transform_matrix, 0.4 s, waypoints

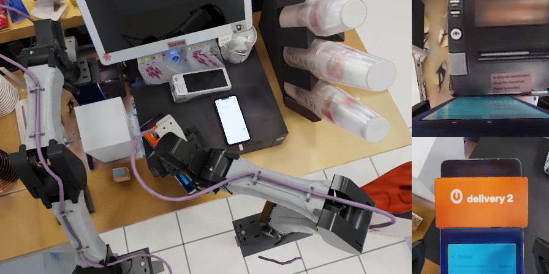R 263 -13 164, 66 27 -70, 38 -92 0, 89. L 530 187 164, 38 -2 -93, -5 -100 0, 89. Camera -26 -26 963, 33 -10 -94, -28 -96 0
right matrix: 0.648 0.383 0.658 0.263 0.268 -0.924 0.274 -0.013 0.713 -0.002 -0.702 0.164; gripper: 0.089
left matrix: 0.925 -0.053 0.377 0.530 -0.050 -0.999 -0.018 0.187 0.378 -0.003 -0.926 0.164; gripper: 0.089

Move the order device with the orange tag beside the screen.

right matrix: 0.649 0.384 0.657 0.267 0.268 -0.923 0.274 -0.011 0.712 -0.002 -0.702 0.130
left matrix: 0.924 -0.057 0.379 0.529 -0.054 -0.998 -0.018 0.187 0.379 -0.004 -0.925 0.164
